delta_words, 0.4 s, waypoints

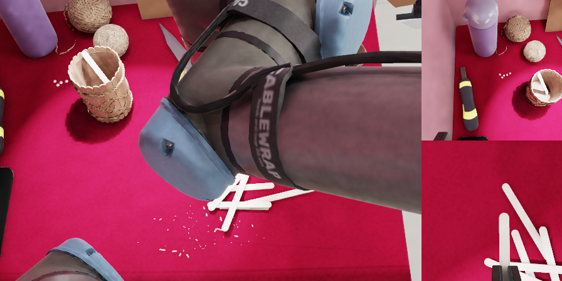R 13 591 355, 19 98 -5, -30 1 -95, 7. L -349 291 388, 3 89 45, 100 -3 -2, 88. Camera 700, -7 86 51, 100 8 0

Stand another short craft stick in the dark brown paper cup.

R right 63 up 16 away 70 tipaway 13 cw 31 tipleft 20 close 7 L open 1
